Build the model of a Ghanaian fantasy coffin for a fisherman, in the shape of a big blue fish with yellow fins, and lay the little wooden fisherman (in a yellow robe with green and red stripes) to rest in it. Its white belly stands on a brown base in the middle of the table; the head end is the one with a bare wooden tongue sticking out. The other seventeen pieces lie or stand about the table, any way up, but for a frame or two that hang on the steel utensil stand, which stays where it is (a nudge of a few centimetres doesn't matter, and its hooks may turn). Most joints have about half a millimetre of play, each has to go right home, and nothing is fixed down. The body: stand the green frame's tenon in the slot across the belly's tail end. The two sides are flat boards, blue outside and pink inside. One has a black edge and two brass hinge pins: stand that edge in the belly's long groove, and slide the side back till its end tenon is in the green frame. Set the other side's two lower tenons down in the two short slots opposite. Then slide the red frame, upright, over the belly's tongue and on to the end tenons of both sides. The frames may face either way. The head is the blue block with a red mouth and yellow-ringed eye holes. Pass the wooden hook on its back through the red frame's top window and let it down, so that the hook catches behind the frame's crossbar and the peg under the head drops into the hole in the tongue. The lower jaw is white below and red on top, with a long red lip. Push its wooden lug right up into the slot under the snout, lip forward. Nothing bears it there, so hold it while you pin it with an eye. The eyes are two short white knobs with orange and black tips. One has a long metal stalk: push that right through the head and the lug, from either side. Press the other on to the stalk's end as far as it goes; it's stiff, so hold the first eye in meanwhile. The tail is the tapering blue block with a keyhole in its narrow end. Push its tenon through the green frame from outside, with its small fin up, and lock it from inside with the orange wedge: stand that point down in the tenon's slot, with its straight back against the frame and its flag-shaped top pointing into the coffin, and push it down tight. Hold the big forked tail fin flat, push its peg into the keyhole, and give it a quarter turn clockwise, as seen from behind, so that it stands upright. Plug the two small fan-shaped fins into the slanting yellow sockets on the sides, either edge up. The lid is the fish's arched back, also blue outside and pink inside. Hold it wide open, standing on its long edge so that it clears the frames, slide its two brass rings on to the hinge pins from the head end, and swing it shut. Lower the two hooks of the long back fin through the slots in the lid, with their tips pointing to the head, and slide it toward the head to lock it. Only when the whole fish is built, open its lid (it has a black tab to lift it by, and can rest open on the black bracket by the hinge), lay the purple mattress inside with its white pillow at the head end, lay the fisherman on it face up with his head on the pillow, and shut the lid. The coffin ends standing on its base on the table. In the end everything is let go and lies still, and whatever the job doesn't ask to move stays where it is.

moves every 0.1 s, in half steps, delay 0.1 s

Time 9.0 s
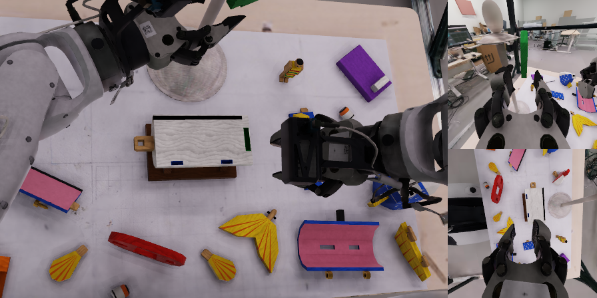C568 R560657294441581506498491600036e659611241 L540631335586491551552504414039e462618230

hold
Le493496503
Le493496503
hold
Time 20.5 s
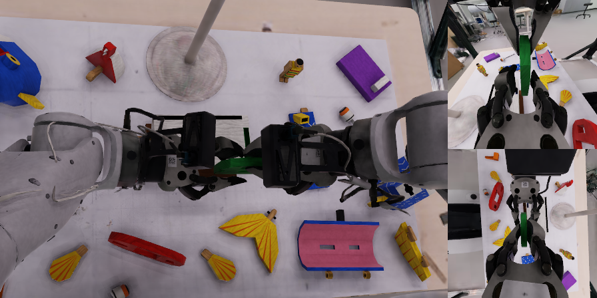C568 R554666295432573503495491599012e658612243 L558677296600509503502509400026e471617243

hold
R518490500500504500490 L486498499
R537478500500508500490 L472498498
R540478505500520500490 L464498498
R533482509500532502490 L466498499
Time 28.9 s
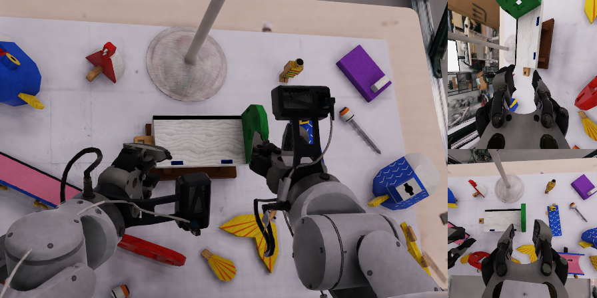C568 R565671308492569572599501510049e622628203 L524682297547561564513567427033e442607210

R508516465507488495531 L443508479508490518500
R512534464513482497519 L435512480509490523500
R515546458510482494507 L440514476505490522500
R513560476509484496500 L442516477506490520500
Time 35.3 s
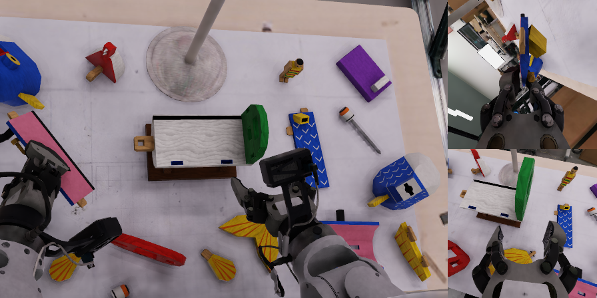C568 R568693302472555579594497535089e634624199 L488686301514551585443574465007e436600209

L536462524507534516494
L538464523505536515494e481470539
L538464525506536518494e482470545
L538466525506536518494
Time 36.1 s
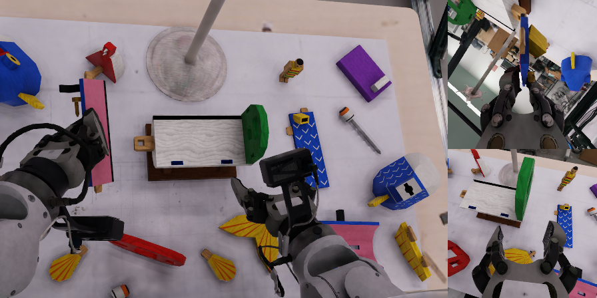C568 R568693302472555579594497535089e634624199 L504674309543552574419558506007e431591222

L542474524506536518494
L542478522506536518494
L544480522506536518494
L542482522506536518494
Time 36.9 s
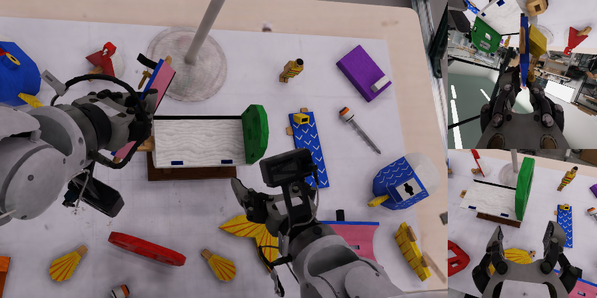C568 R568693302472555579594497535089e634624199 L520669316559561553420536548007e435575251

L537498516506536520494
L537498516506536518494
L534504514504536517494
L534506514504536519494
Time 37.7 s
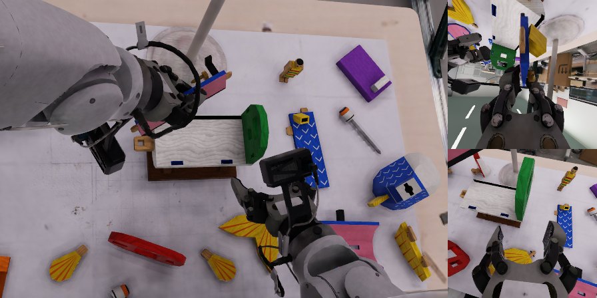C568 R568693302472555579594497535089e634624199 L536671320562575524451513586007e462558277

L526522504504534517494e593480533
L521524505506536518494e598482528
L515524505506532518494
L513522505505526515494
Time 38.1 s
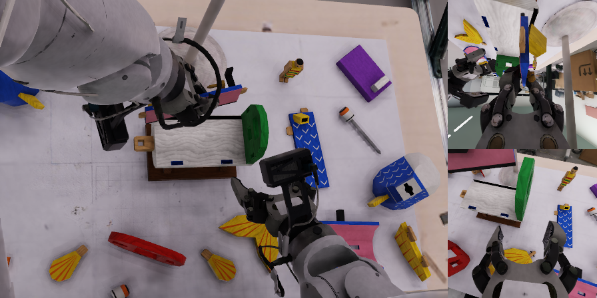C568 R568693302472555579594497535089e634624199 L541675321557581513470506595007e477555283

L510518500502518511494
L507516497500516508494
L505516497500514508494e553500501
L504516499503514507494e555502502
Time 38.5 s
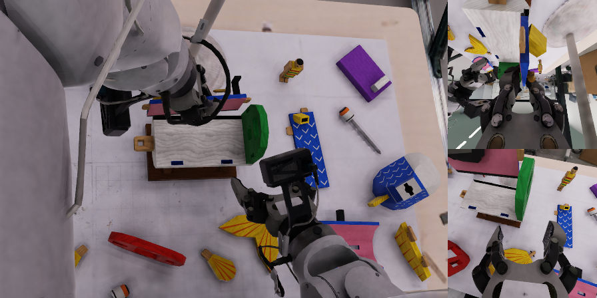C568 R568693302472555579594497535089e634624199 L543679321552585507484502599007e488556284

L502510498501510504494
L498510500
L498514498
L501516496e537508498
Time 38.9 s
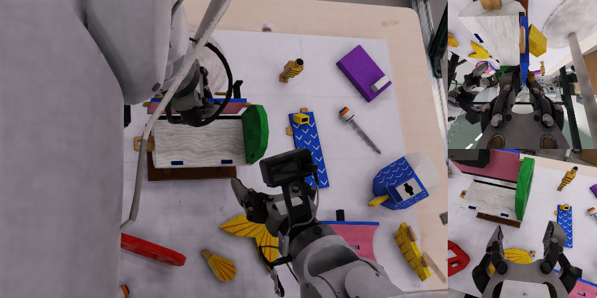C568 R568693302472555579594497535089e634624199 L544681322550586505490500600007e495556284

L500514498e546506496
L497510497
L494504499
hold
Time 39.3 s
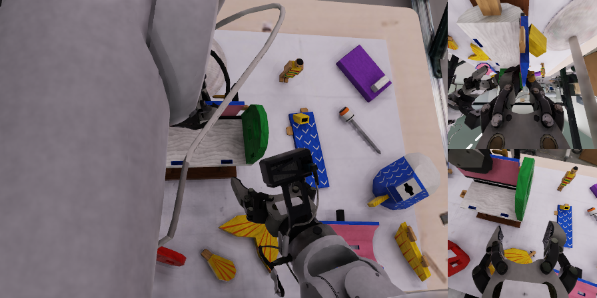C568 R568693302472555579594497535089e634624199 L544683321550587505490500600007e501558284

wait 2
L501504496500500502494
L501506496502498502494
L499504496
L499502496e515498499
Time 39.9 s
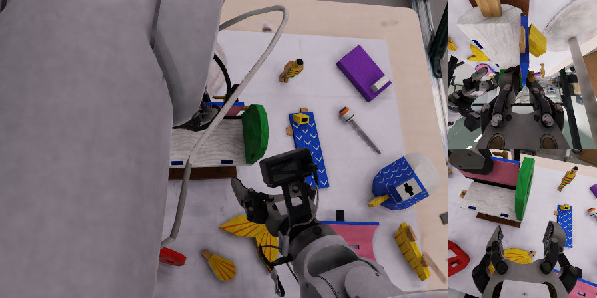C568 R568693302472555579594497535089e634624199 L544684321549587505490500599007e501558283

L500506500e519504498
L498510500
L498514500
L500516500
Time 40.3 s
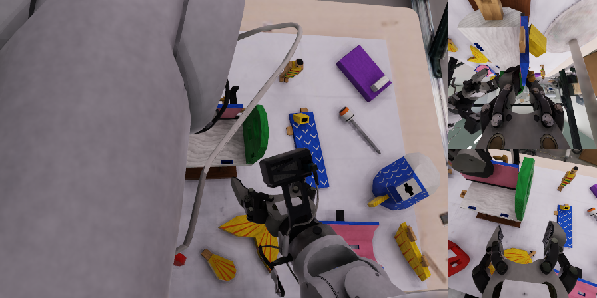C568 R568693302472555579594497535089e634624199 L544685321549587506489499599007e503559283

L500512498
L499506496e511504498
L505504497e515502497
L509504498
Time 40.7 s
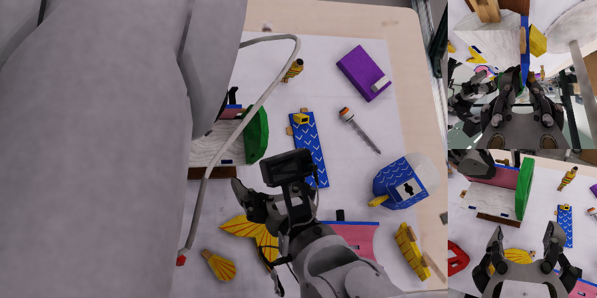C568 R568693302472555579594497535089e634624199 L544687321549587506489499599007e504560283

L513504497
L515504497
L513504497
L511504494
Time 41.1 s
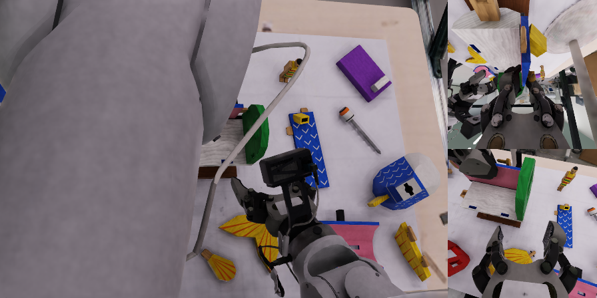C568 R568693302472555579594497535089e634624199 L545687322549587506489499599007e505561283

L510504494
L510502494
L510502494
L510504494
L510504494
L510502494
L510502494
L510504494
L510504494
L510502494
L510504494
L508504493
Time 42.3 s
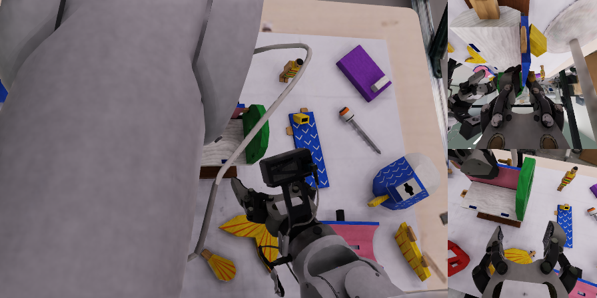C568 R568693302472555579594497535089e634624199 L545687322549587506489499599007e506561283

L503504495
L503502495
L510502494498500500509
L513502495
L517502496
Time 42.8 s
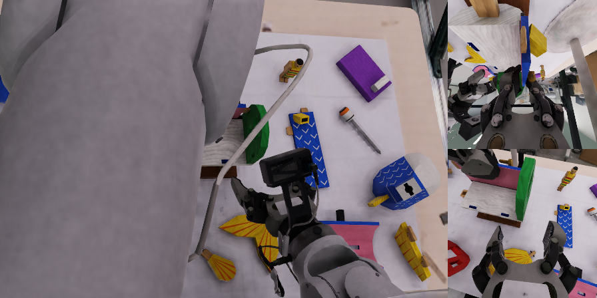C568 R568693302472555579594497535089e634624199 L546687322549587506489499599008e506561283

L515502495500500500500
L511502494
L508502493
L503502495
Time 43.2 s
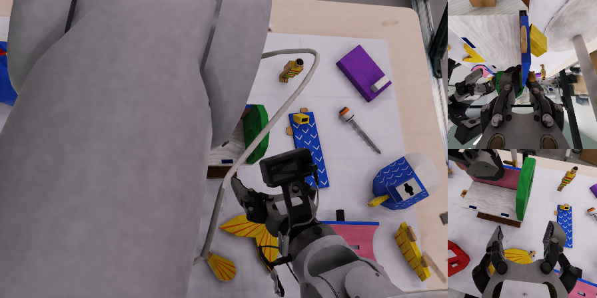C568 R568693302472555579594497535089e634624199 L548687322549587507489498599008e507561282

L503502495
L503500495
L503500495
L503502497
L503502497
L503500497
L503500497
L503502497
L503502497
L503500497
L503500497498500500516
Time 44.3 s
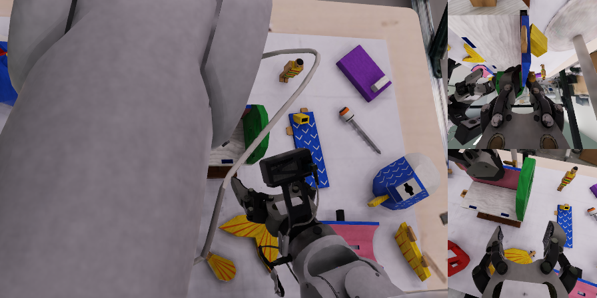C568 R568693302472555579594497535089e634624199 L548687322548587507489499599008e507561282

L503502497498500500516
L502502498500500500510
hold
hold
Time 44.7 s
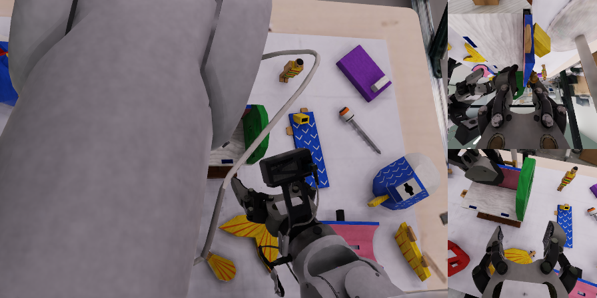C568 R568693302472555579594497535089e635624199 L548687321549587506489499599022e507561282

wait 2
R526486495492500500495 L492486498
R549470490484500499495 L486474499
R567462494482500496490 L485470503
R565462494480498498490 L485474503
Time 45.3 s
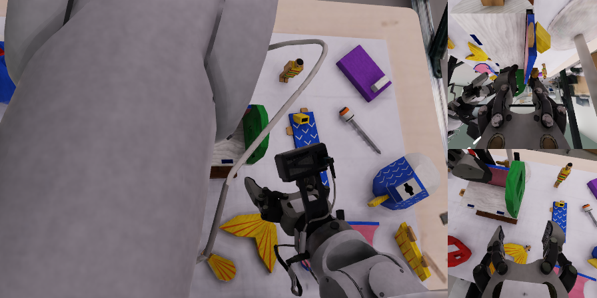C568 R573689301473561574594500535084e640622198 L547684321548587506489500599022e507558283

R561464495482500498490 L487478501
R564466500480500498490 L487478501
R566468500476500497490 L487476501
R562470507482500496490 L487478501
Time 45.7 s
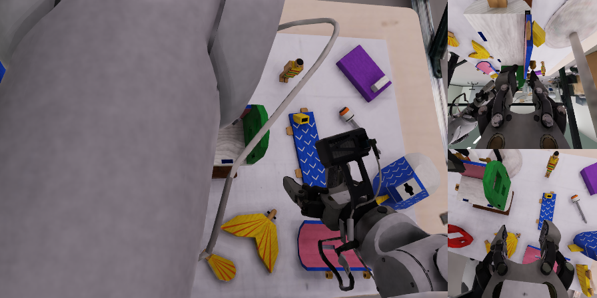C568 R583684299472572564594505534071e648618198 L545680320548587506489499599022e506554283

R561472513478498497490 L491478502495494493506
R566478515468500497490 L494476501490488488506
R566478535468500495490 L496472501486482481500
R556484543470500495490 L500470500485478476500
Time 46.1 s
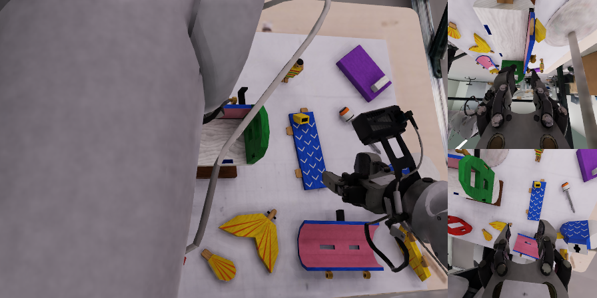C568 R596680299473584548594511533057e655615204 L543676320552585505485503599027e503550283

R544498551470502495493 L498470498483476476500
R535508555468502495500 L501470494481476475500
R515522563480500498500 L500474498484476478500
R499532571494500501500 L500478498485480482500
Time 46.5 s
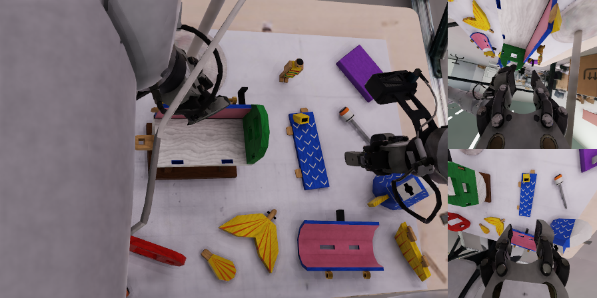C568 R605680308476594525594516530047e655618222 L543669319566575505470521593028e494550284

R491536558496500501500 L503482495485484484500
R486540552e479504557 L505480497487482485500
R480544553e477504556 L503480497487482485500
R480542545 L503482497487484485500
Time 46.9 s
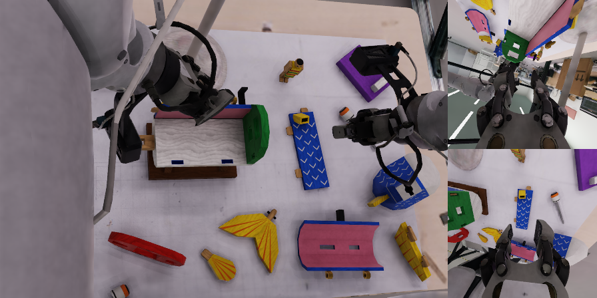C568 R603688320475594522594518529047e649620234 L544666318574567507461534586028e489550284

R474542543 L504476499485480482500
R470544545 L506474493480476479500
R480528526 L506472491478474479500
R492508508 L508472493480472481500
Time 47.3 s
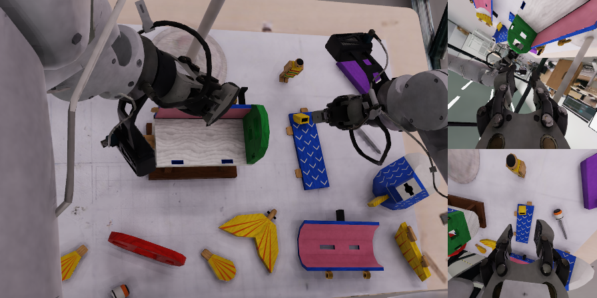C568 R599696328475594522594518529047e643622242 L545661318581558511454550574028e484550283

L508472492479472483500
L510470494478474481500
L510472494478474481500e459500491
L510474494479474483500e455500490
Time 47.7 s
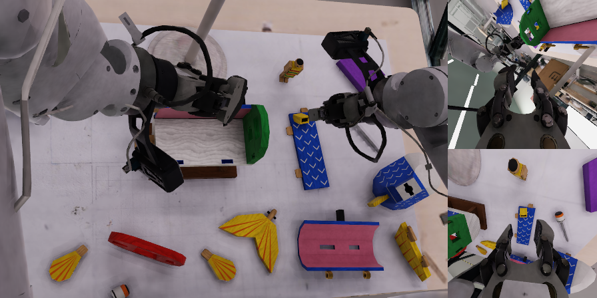C568 R598696329475594522594518529047e642622243 L547655316585550519449566555028e479548283

L512474492477472483500
L512474492477472483500
L512474490477474485500
L514472493476474487500e464496488
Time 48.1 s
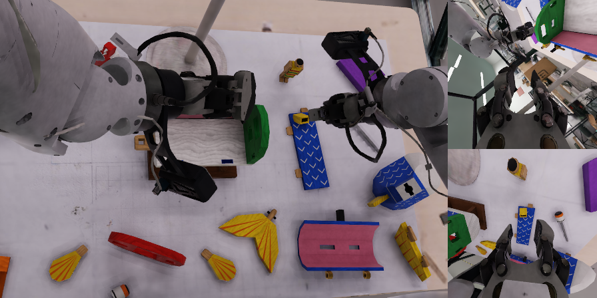C568 R598697329475594522594518529047e642622243 L549651315585543529449580532028e472548281

L514472493476472487500e462500487
L514472493477472485500
L515476489475474484500
L516476491474474486500
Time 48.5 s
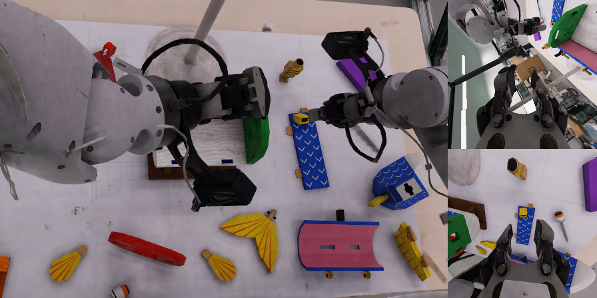C568 R598697329475594522594518529047e642622243 L552646313583541538453588507028e467547279

Re509494504 L516476491476474489500
Re509494504 L516476491476474489500
L516478491474474488500
L518478492474474488500
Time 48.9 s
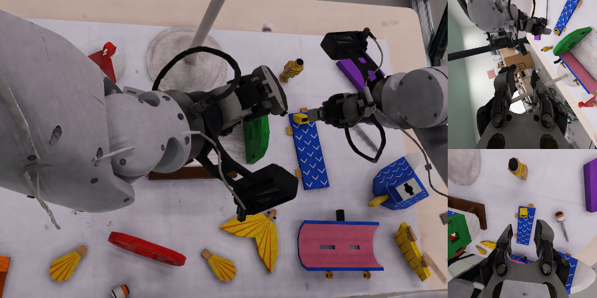C568 R598697329475594522594518530047e643621244 L555642311578543546462590481028e464547278

L518478492474474488500e477510491
L519480490474474488500e477514491
L517480489472474488500
L519482488472476490500
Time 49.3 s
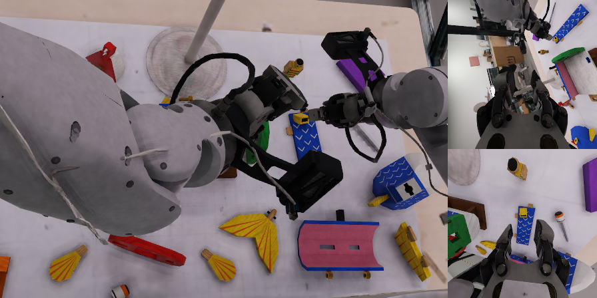C568 R598697329475594522594518529047e643621244 L558639309572546552473588460028e461548277

L519484490472478490500
L519484490472478490500
L519486490472476490500
L521486488472478490500
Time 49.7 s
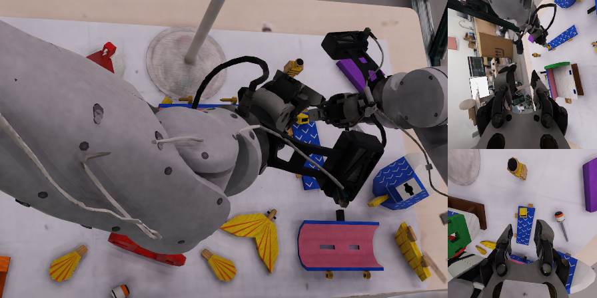C568 R598697329475594522594518529047e643621244 L562635307566553553490576436028e459550276

L519490488470480489500
L519490490470478489500e491528496
L516492491470478489500
L519492490468480489500
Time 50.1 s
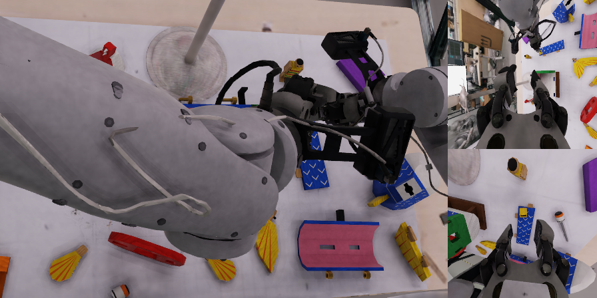C568 R598697329475594522594518529047e643621244 L566634304562561550506560420028e459554276

L516496491468482489500
L516496493470482487500
L514500493468482489500
L514502493470484489500
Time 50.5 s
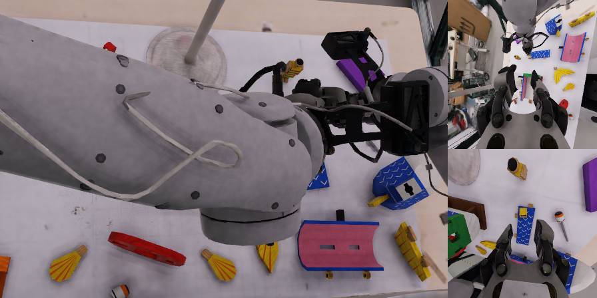C568 R598697329475594522594518529047e643621244 L570633301561567543521538410028e458559275

L508502500483490492500
L505504497483492492500e493526492
L505506495477490491500
L505506497479490493500
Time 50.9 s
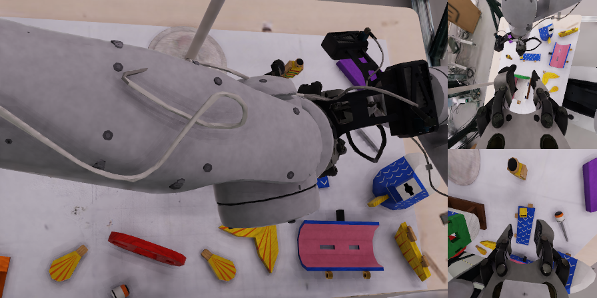C568 R598697329475594522594518529047e643621244 L572633299562569536530521407028e457564274

L505508497479492491500
L505510497475490490500
L502508502485492495500
L499502504
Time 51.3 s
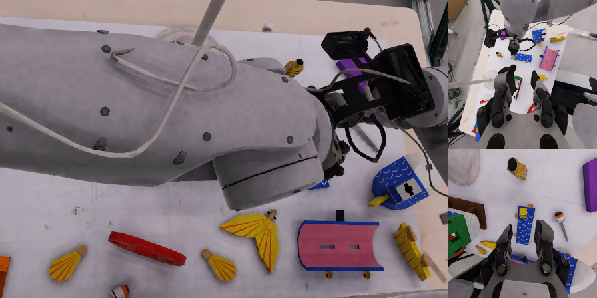C568 R598697329475594522594518529047e643621244 L573635298565571528536504407028e456568273

hold
L497502503
hold
hold
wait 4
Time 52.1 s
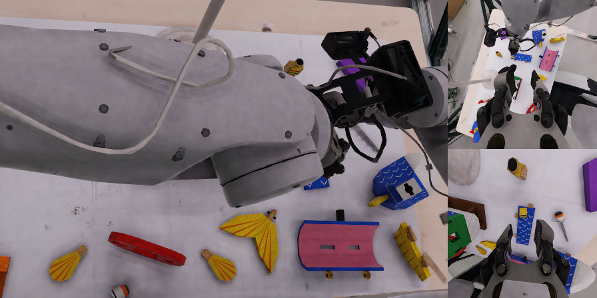C568 R598697329475594522594518529047e643621244 L573635298565571528537503407028e456568273

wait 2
R498512502
R495524503
R492532500
R489532502
R489528502498500498500
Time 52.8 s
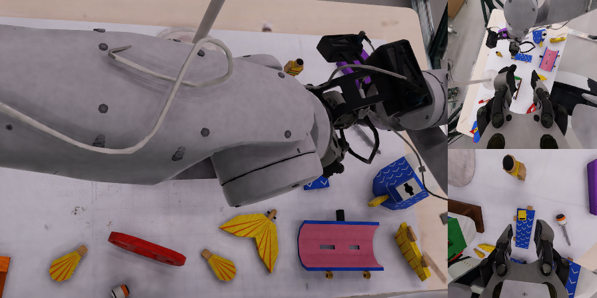C568 R598701329476594522594518529047e641622245 L573635298565571528537504407028e456568273

R489524502
R489518502
R494512499
R496510499
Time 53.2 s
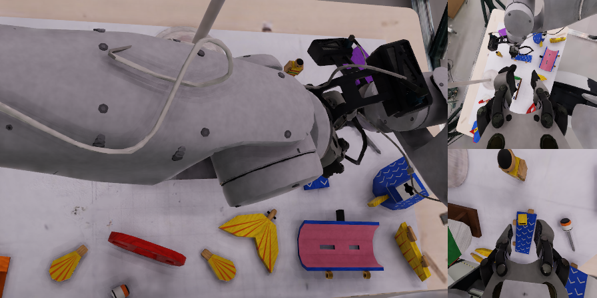C568 R597705330477595522594517528047e638622246 L573635298565571528537504407028e456568273

R496512501
R494514501
R494516501
R494512501
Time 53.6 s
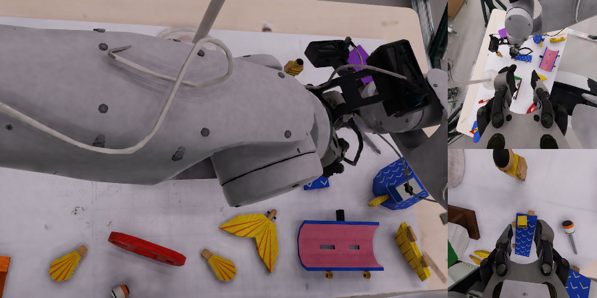C568 R596708330477595522594517529047e637623247 L573635298565571528537504407028e456568273

R496506499500500500460
R496500501500500500460
R496500499500500500466
R498500500500500500481
